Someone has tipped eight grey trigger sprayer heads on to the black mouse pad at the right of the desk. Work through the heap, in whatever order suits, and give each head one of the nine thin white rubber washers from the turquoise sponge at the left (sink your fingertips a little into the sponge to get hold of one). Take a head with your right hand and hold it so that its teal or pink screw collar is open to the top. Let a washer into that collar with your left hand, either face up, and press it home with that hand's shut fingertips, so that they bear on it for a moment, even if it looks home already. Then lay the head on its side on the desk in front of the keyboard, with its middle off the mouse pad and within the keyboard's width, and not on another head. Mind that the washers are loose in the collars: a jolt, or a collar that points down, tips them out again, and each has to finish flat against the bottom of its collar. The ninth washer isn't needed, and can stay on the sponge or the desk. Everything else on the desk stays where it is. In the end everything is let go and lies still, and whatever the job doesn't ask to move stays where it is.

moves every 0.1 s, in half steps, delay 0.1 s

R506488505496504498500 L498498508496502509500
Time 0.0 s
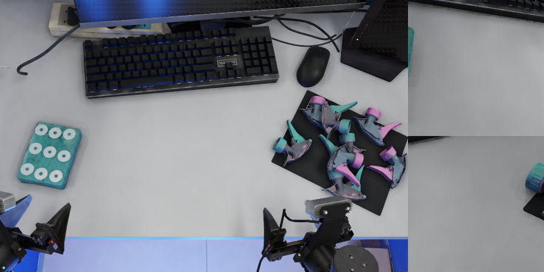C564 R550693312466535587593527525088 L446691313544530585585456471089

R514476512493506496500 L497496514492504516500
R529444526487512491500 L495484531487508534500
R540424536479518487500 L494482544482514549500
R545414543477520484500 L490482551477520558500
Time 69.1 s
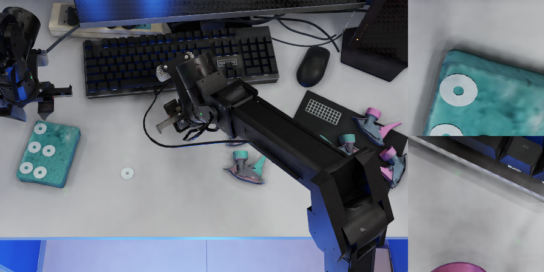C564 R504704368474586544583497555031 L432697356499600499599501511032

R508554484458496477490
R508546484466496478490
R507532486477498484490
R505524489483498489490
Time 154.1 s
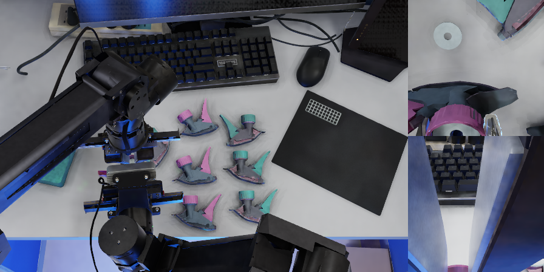C564 R480691332488518598599499513031 L480688330499600500599501512010

L502520501501500498491
L501520503501500498491
L501514503
R499496502 L501510503
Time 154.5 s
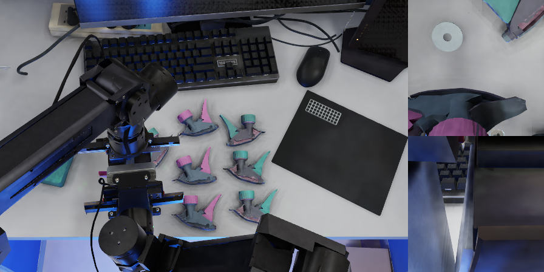C564 R480692332488518598599498513031 L481691329500600499599501512000

R499494502 L500508504
R499494502 L500506504
R497492501 L498502504
R497492501 L498498504
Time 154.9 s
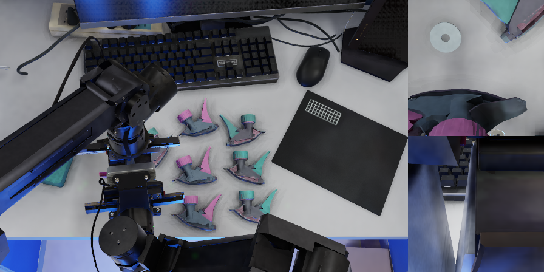C564 R480692332488519597599497513031 L481692330500600500599500512000

R499494502 L499480502
R499494502 L499464502
L498446499
R501512498496498494490 L496436496
R501512498496498494490 L495452493
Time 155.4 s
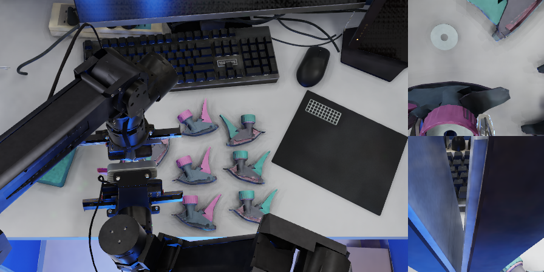C564 R480690333488517598599501512031 L481683331501600502599499512000

R501510498 L495472493
R498506499 L496490494
L499496497
L501500498
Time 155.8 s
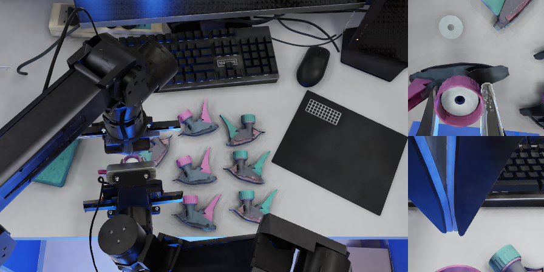C564 R480691333488518598599499513031 L481678330500600501599499512000

hold
hold
L480502499500500500540
L462502501500502500540
R502504496493498496490 L423500506500506500533
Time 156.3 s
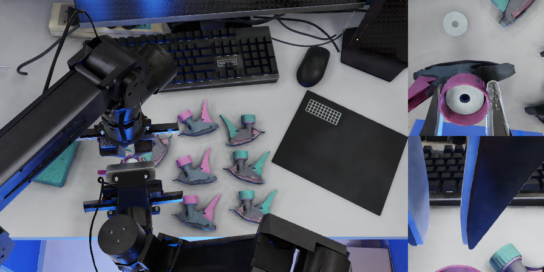C564 R480691333488518598599499513031 L479679329499600499599501512021

R503506495489496495490 L394500511501512498514
R504508491478494491490 L377504509501514498500
R505508489471494490490 L375504509504516497500
R510514485462494487490 L398506502519518494500
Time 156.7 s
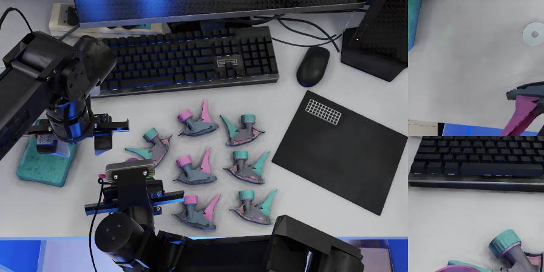C564 R480692331485531594598495517031 L454680330498600498600502507044

R512522481456496485490 L418508494531520491500
R514524480452502485490 L445508490548520489500
R516524481450506484490 L460510491560518488500
R518526482448512483490 L468508493568516489500
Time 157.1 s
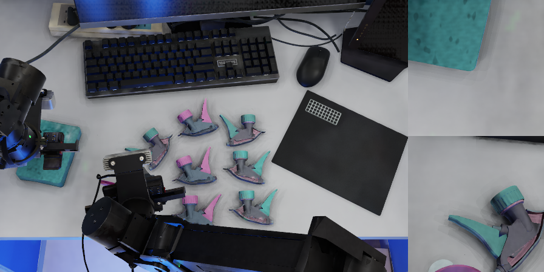C564 R481695328487554583598493520031 L441683326504598518600496498044

R519530480447516480490 L469506495571514493500
R522534479447522476490 L468502497571512498500
R522532479447526476490 L466500496571512502500
R523536480447526476490 L473496500559508503500
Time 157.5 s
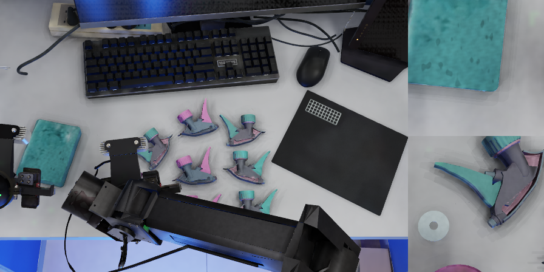C564 R482698326502579561598488512031 L434687321511582556599495488044

R523540480446526477490 L480492504547506504500
R522546484448520483490 L491488509528506503500
R519548485448516487490 L500488509515504501500
R513546487455512491490 L504490509509504500500
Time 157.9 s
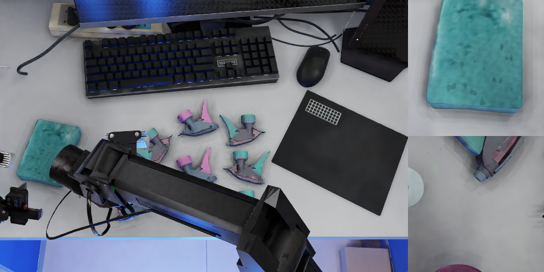C564 R483706324518593531598480503031 L430688320511568573599500486044

R511542488461510494490 L503492508
R510530489470506496490 L503492508
R509520491478502495490 L504492506
R508512493487500495514 L502494505
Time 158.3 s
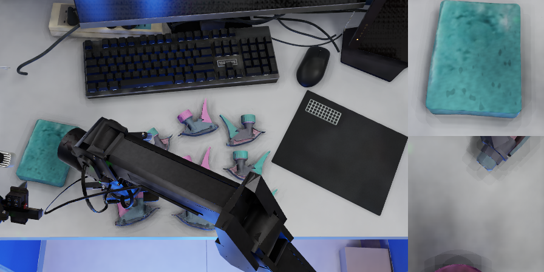C564 R484713323521597508598479500031 L430687320511566574599500485044

R509510491489500495514 L501496503
R508506493493498496510
R508502497
R505492498
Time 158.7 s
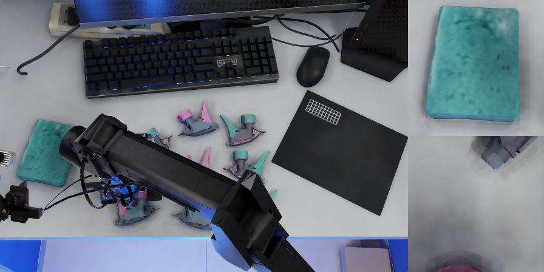C564 R484715322521598504598479501043 L430687320512565575599500484044

R505482498
R507460495502498496500
R509444491504498496500
R507428490509496496500
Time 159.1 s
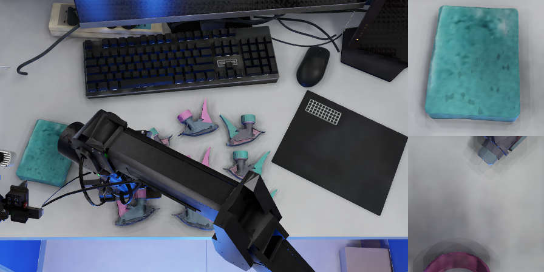C564 R484711322521598504598479501043 L430687320512565575599500484044

R509420491513496496500
R513440493513498496500
R514460494509498496500
R512480499504500496500
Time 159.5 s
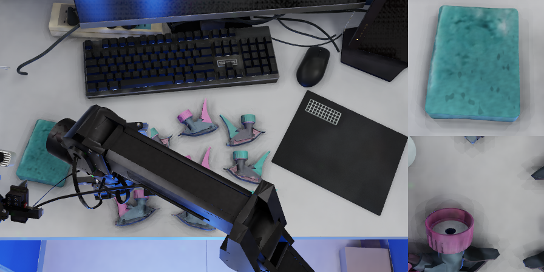C564 R483699321520597512598479502043 L430687320512565575599500484044

R512490499
R509494500
R507494499
R507494499
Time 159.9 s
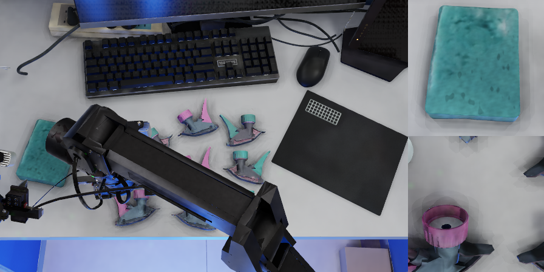C564 R484697321521597512598479502043 L430687320512565575599500484044

R509496500
R506498501
hold
hold
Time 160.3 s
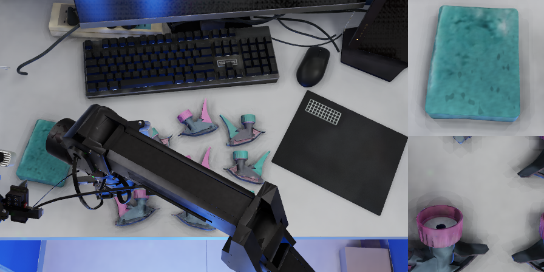C564 R485697321522597513597477502043 L430687320512565575599500484044

hold
hold
R513494500501498503500
R530488499500498504500
R559474503500496513500
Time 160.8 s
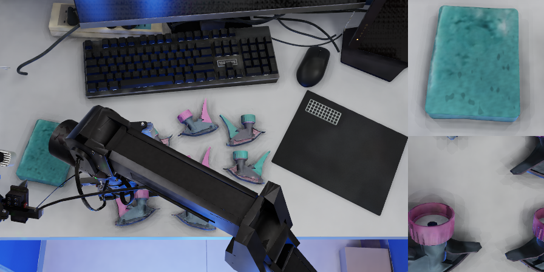C564 R487697320522597513597477502043 L430687320512565575599500484044

R582466506500494518500
R601458508502492523500
R608458507505490525500
R614466506509488522500
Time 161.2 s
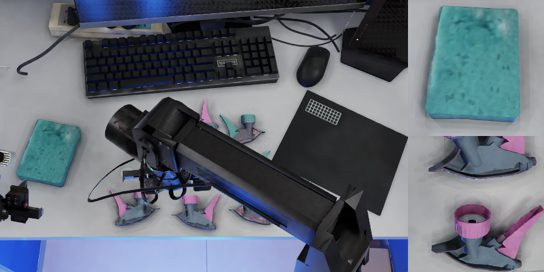C564 R506689321512598514599487503043 L430687320512565575599500484044

R615474507512486520500
R618484506516484517500
R620488507521482515500
R621490509523482512500
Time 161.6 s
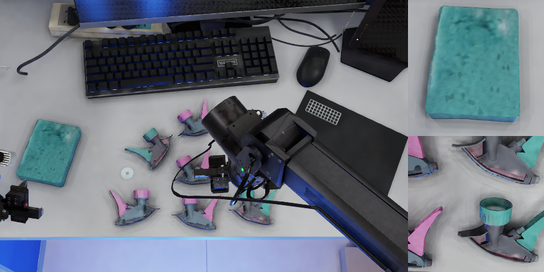C564 R532683321500597523600498508043 L430687320512565575599500484044

R620488511525482508500
R596490510522482505500
R573492510521482502500
R536498509513486502500
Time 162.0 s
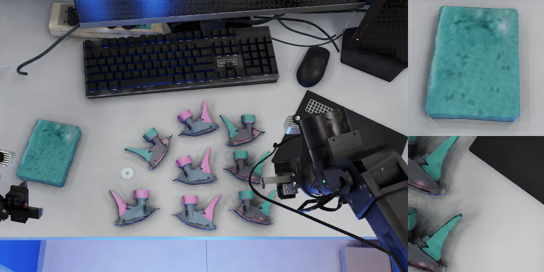C564 R555681321495593537599500514043 L430687320512565575599500484044

R509500509506490501500
R496502509504494502500
R495502506
R495500506
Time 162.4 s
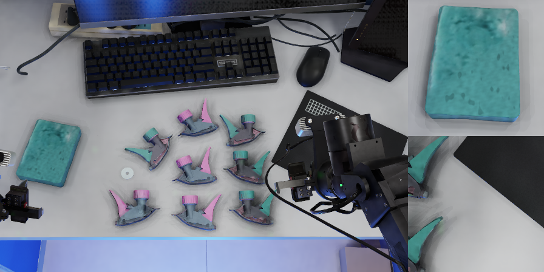C564 R559680322494591540598499518043 L430687320512565575599500484044

R495502506
R495502506
R496502504
R496500503
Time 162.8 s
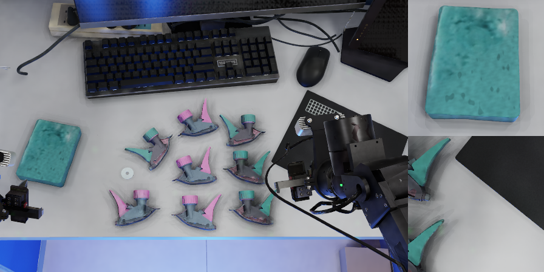C564 R558680322493591541598499519043 L430687320512565575599500484044

hold
hold
hold
hold
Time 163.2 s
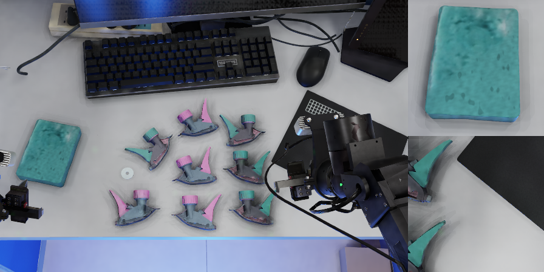C564 R558680322492591541598500519043 L430687320512565575599500484044

hold
hold
hold
hold
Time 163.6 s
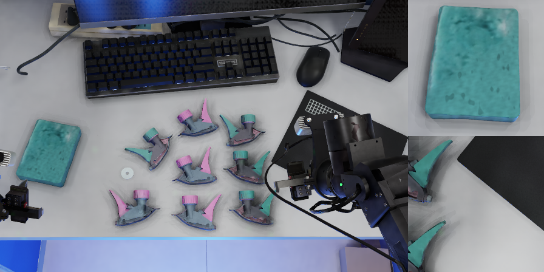C564 R558680322492591541598500519043 L430687320512565575599500484044

hold
hold
hold
hold
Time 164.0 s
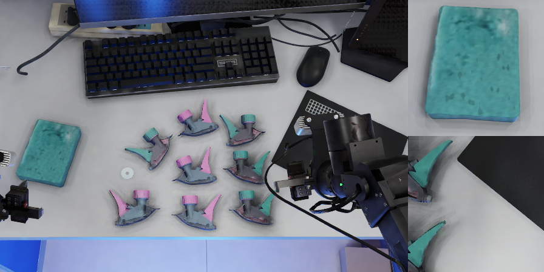C564 R558680322492591541598500519043 L430687320512565575599500484044

done
